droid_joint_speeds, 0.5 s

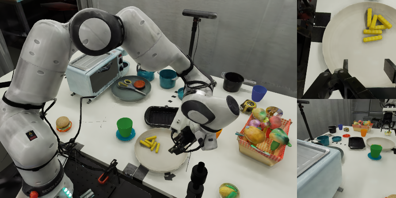R joints -15 34 -33 -114 40 110 11, 385 -298 122, -4 52 -85, 100 10 2, 61. Camera -200 -504 891, 67 37 -64, 49 -87 0

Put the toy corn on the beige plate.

[-0.05, 0.03, -0.04, 0.07, -0.10, 0.16, -0.10, 0.30]
